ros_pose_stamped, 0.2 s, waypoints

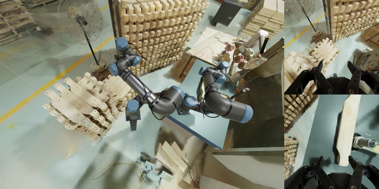R 224 -558 198, 10 -9 -99, -42 -91 4, 88. L 373 346 424, 49 0 -87, -1 -100 -1, 88. Camera -391 309 1113, 49 -11 -87, -11 -99 7
right_pose: {position: {x: 0.2244, y: -0.5577, z: 0.1984}, orientation: {x: 0.975, y: -0.213, z: 0.061, w: 0.035}}
right_gripper: {position: 0.0876}
left_pose: {position: {x: 0.3728, y: 0.3457, z: 0.4242}, orientation: {x: -0.968, y: 0.003, z: -0.251, w: 0.002}}
left_gripper: {position: 0.0876}

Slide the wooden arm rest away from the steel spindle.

right_pose: {position: {x: 0.1493, y: -0.5808, z: 0.1437}, orientation: {x: 0.961, y: -0.277, z: 0.016, w: 0.013}}
